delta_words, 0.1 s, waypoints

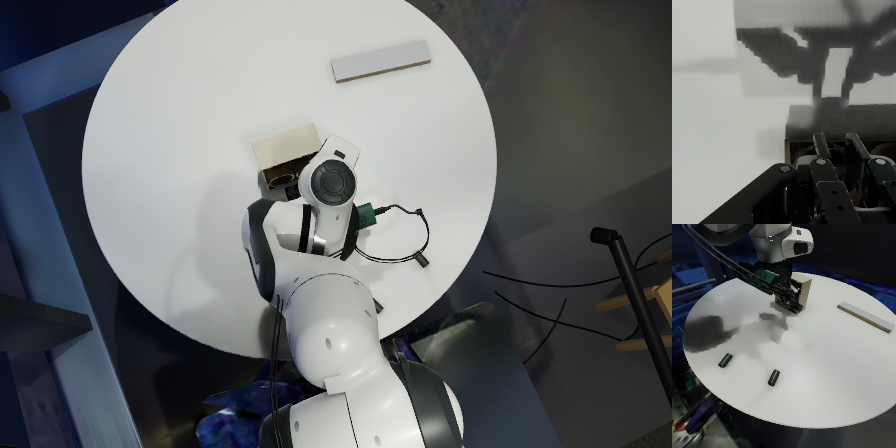R -42 1157 389, -12 94 31, -95 -1 -33, 18. Camera 1212, 0 97 25, 100 0 0

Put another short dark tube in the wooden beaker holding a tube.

R left 5 down 11 away 23 tipright 1 close 18
